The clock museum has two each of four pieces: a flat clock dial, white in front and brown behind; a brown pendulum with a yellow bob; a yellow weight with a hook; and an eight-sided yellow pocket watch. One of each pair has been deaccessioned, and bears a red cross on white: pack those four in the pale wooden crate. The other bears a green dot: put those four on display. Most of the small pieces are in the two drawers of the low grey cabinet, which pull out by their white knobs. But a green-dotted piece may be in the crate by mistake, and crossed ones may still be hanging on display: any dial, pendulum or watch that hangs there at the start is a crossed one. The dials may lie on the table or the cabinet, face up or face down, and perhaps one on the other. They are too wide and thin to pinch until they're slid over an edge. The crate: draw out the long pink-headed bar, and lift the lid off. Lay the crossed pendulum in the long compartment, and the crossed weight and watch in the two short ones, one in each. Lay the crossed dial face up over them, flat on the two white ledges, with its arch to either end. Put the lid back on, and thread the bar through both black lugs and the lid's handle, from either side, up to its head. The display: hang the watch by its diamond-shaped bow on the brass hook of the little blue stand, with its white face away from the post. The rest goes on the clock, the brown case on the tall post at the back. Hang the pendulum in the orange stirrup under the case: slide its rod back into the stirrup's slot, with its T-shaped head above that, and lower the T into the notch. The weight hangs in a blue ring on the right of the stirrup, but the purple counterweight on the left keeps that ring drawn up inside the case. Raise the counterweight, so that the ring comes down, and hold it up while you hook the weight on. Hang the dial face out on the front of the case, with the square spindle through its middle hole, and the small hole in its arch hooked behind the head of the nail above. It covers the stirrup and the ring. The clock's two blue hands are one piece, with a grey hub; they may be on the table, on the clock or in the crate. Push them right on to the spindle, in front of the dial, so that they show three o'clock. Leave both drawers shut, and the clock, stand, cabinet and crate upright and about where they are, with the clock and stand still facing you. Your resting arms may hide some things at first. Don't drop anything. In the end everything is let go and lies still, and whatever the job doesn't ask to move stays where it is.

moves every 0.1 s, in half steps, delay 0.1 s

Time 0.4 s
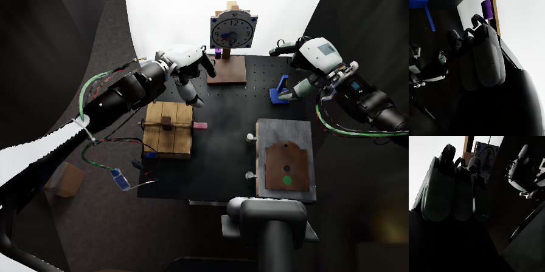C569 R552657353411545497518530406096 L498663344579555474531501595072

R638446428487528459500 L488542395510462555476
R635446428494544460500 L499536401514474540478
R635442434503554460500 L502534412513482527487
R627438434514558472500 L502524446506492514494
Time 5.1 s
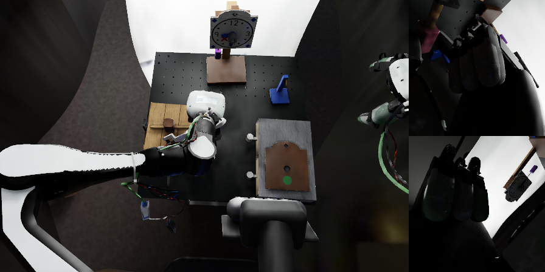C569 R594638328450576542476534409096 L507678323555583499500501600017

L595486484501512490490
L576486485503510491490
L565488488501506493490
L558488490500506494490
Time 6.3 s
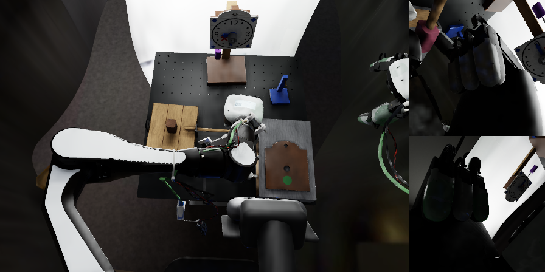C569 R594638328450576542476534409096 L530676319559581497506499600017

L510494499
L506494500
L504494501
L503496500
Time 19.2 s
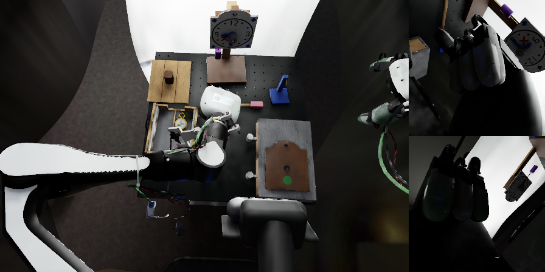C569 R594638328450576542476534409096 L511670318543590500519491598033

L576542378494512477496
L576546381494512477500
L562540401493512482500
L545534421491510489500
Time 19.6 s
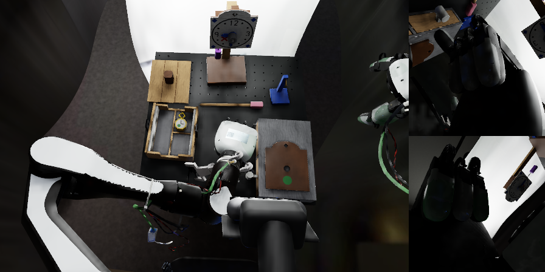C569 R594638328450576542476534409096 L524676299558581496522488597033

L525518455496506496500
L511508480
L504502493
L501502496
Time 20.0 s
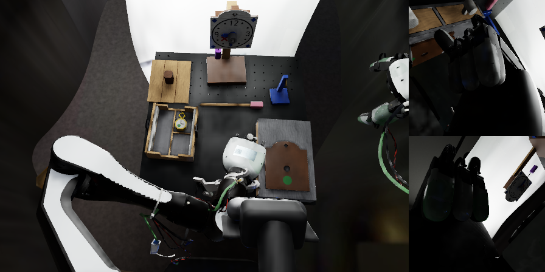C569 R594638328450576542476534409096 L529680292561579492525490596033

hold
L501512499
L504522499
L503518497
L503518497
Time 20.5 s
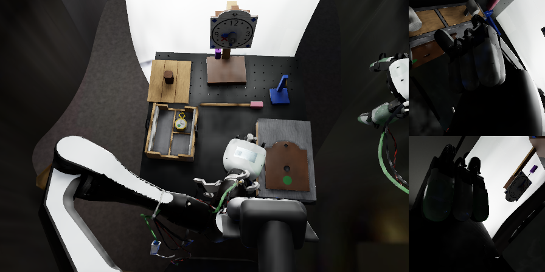C569 R594638328450576542476534409096 L529681292561579492526490596033

L506518500
L504520501
L503518500
L503514500
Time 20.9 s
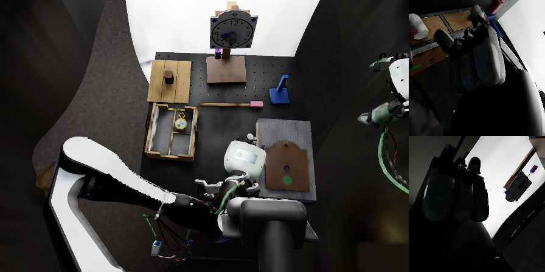C569 R594638328450576542476534409096 L530684292560579492526490596033

L504514499
L504516499
L503512500
L500508500501500499469
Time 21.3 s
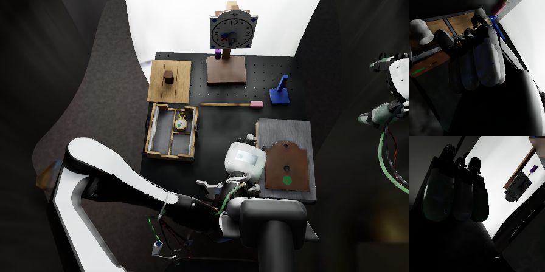C569 R594638328450576542476534409096 L530687291560579492526490596033

L500502500501500499469
L497504500500500500482
L497504500499500501487
L499504499499500501487
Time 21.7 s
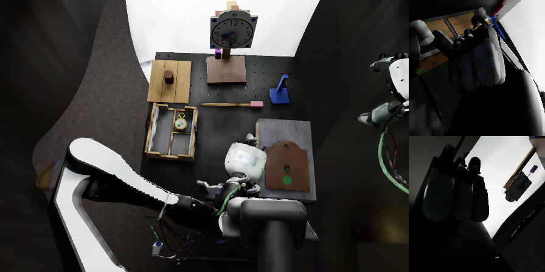C569 R594638328450576542476534409096 L531687291561579493526489596017

L499502501500500500487
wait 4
L476502502
L453502502
L425502505
L411502508
L422502508500496506490
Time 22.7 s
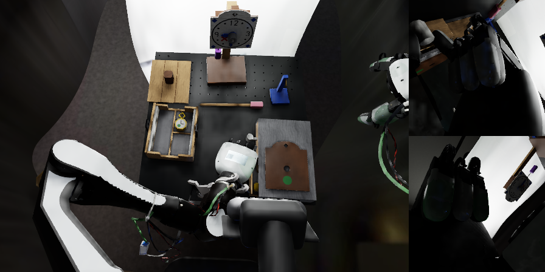C569 R594638328450576542476534409096 L524687292563577492526488596017

L421502509499496507490
L419502508
L425502508
L432502506500498506490
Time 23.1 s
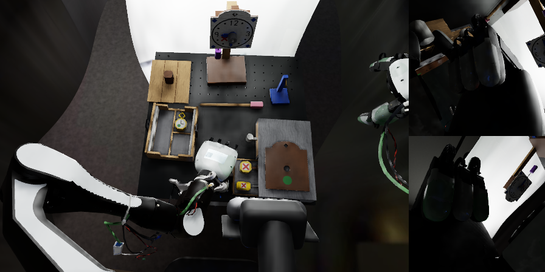C569 R594638328450576542476534409096 L512687293563577492526488596017

L439502505
L446502503
L455502503
L462502502
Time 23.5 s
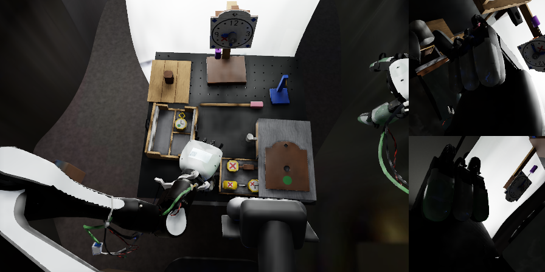C569 R594638328450576542476534409096 L504687293563577492526488596017

L470502502
L476502502
L479502502
L476502502
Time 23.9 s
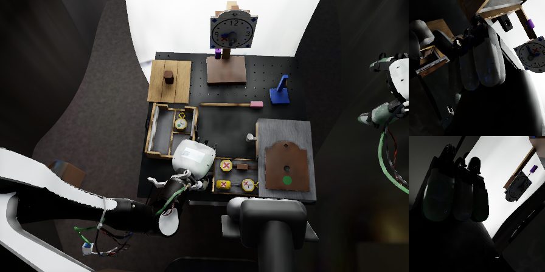C569 R594638328450576542476534409096 L500687294563578493526488596017

L476502502
L479502502
L484502502
L490502501
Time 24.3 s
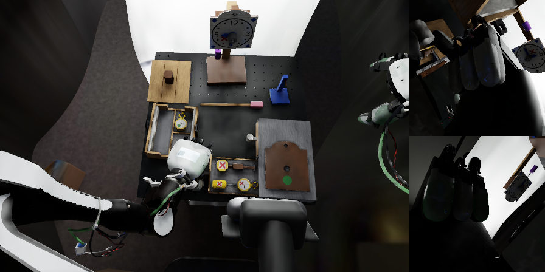C569 R594638328450576542476534409096 L497687294562578493526488596017

L494502500
L494502500
L494502500
L494502500
L494502500
L494502500
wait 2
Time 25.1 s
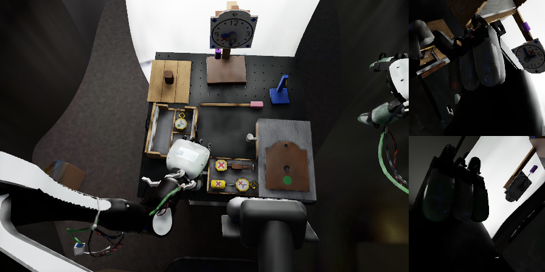C569 R594638328450576542476534409096 L496687294562578493526488596017

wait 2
R472518495494498500493 L500502500500498500518
R445538490490494499493 L500502500500498500518
R412558486484490496485 L500502500500500500515
R387572484480486494487 L508494500501502496509
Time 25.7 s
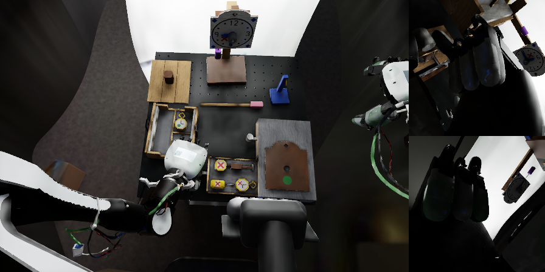C569 R590642327450577540475531408090 L494688294560580493525490596022

R377578482479484496482 L511492500501502496507
R371580482480484497487 L507494499500500497505
R370580481480484497481 L501476501500500497505
R368580480480484497486 L493458504500500500505
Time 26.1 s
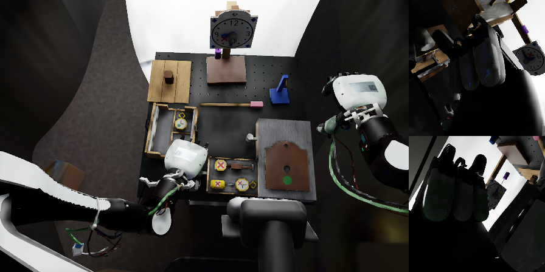C569 R572655325450582527481520404070 L495688294560579493525490596025

R366580480479484499482 L475434523504496501505
R363580480479482499487 L456418538510492501500
R367578481479484499482 L433408563516486501500
R368576480480484500487 L416406577518484501500
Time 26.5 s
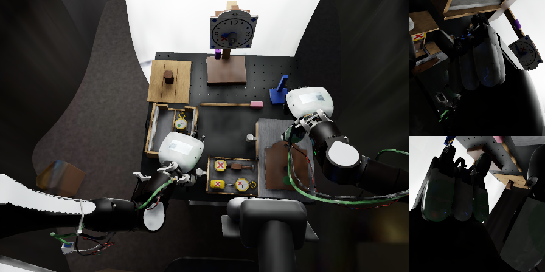C569 R551669322450585513487508401049 L491677297561579494524489596026

R392560481486486500488 L404404585520482503500
R414546482489488500494 L402402585520480503500
R449524486493492501500 L400400590520478503500
R477510494 L402402588520480500500
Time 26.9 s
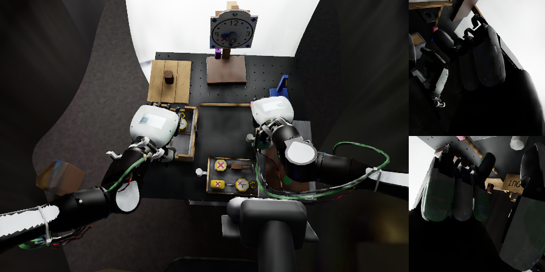C569 R534679319449586502494499400036 L477662310561579507515480597026

R493502499 L407402585520480497500
L406406581518480498500
L420408575518482496500
L428412573518484493500
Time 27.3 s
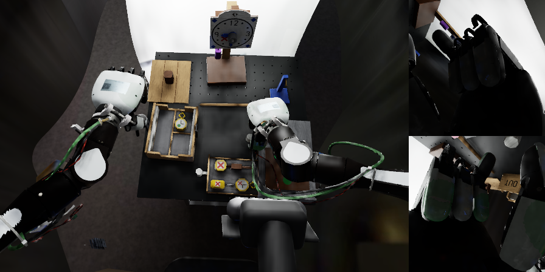C569 R533679319449586501495499400036 L460646325557580521505471596026

L451430555515490490500
L468446541513492490500
L485470521506496494500
L499484510504498496500
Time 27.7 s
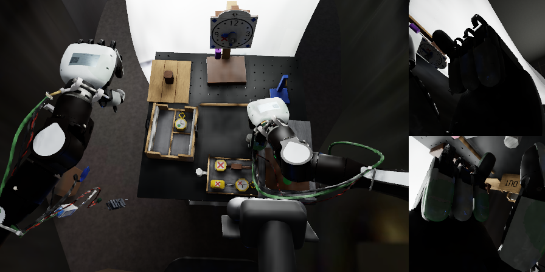C569 R533679319449586501495499400036 L450635333556577531498465593026

L503494506
hold
hold
hold
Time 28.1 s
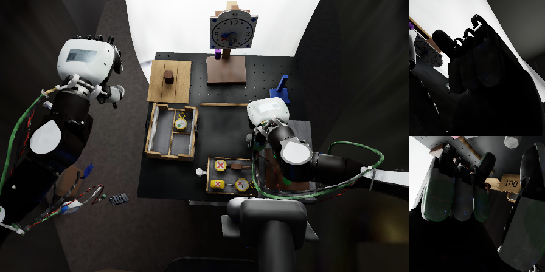C569 R533679319449586501495499400036 L450634334557575532497463593026

hold
R499512504
R500522508
R500520506
R497520500499500499500
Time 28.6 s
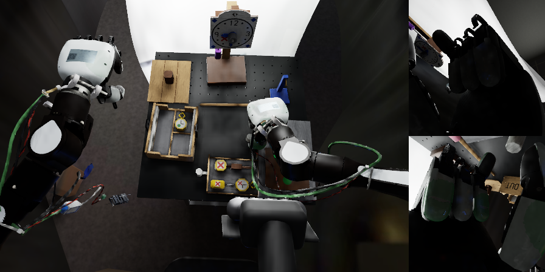C569 R533682320449586502494499400036 L450634334557575532497463593026

R494518500
R494518500
R496518501
R496516501
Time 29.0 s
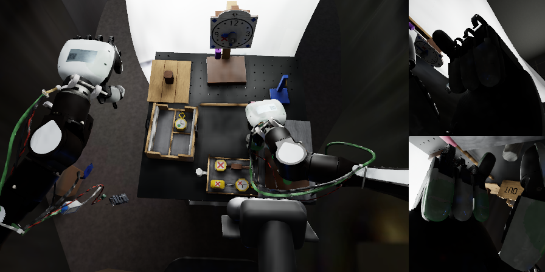C569 R533685320450586501494498400036 L450634334557575532497463593026

R497516500
R496516499
R496512499
R497506497499500501465
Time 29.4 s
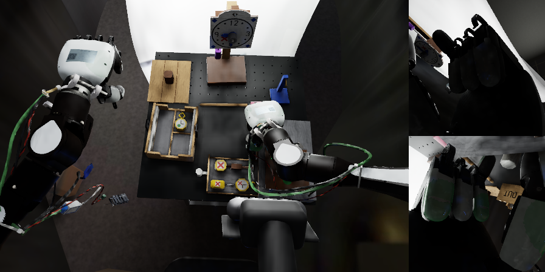C569 R533687321450586502494498400036 L450634334557575532497463593026

R496502499499500501465
R499500499500500500480
R499500501500500500486
R499500501500500500486
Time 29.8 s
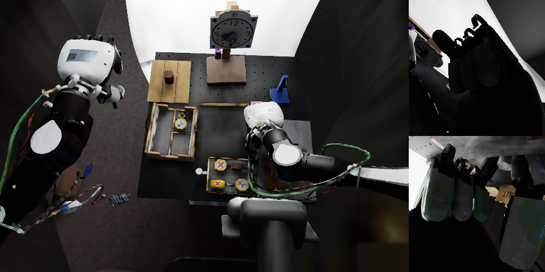C569 R532688320449586501494497400017 L450634334557575532497463593026

R499500501500500500486
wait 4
R479500502
R455500503
R431500505
R417500505
R431500502
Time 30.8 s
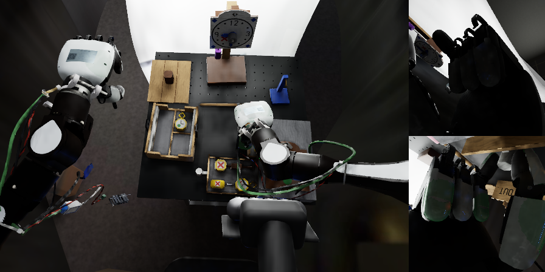C569 R524688321450586501494497400017 L450634334557575532497463593026

R429500503
R425498502
R434498502
R441500500
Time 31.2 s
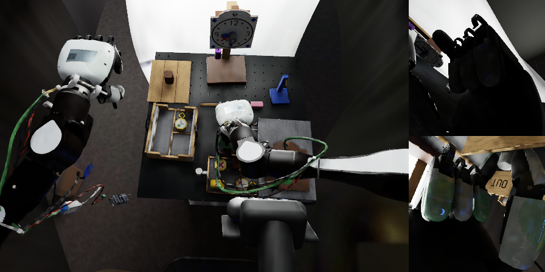C569 R512688322449586501494497400017 L450634334557575532497463593026

R446500498
R453500499
R460498500
R467498499
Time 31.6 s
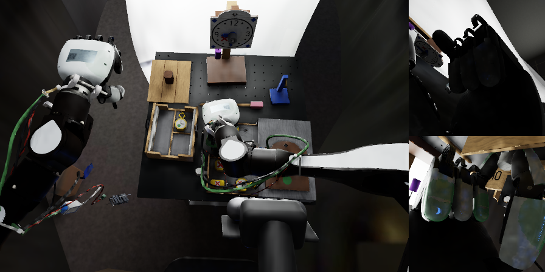C569 R504688322449586501494497400017 L450634334557575532497463593026

R476498499
R480500497
R482500499
R482500499
